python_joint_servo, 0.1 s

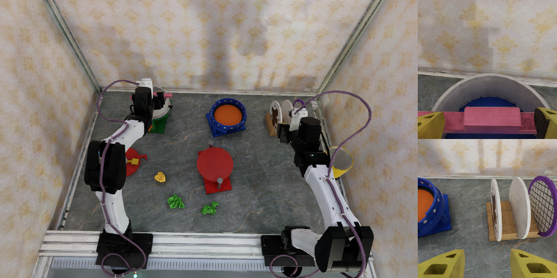R joints 1 72 54 -14 -1 -1, 398 -295 230, 85 3 -52, 3 -100 0, 32. L joints -4 115 81 10 -13 -4, 589 262 168, 90 10 -42, 11 -99 0, 73. Camera -108 11 995, 50 -1 -87, 1 -100 2
right.servo_j([0.013, 1.251, 0.951, -0.240, -0.011, -0.013])
right.gripper.move(0.032)
left.servo_j([-0.065, 2.008, 1.411, 0.173, -0.229, -0.063])
left.gripper.move(0.073)

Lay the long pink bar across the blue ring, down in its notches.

left.servo_j([-0.063, 2.007, 1.406, 0.179, -0.210, -0.052])
left.gripper.move(0.074)
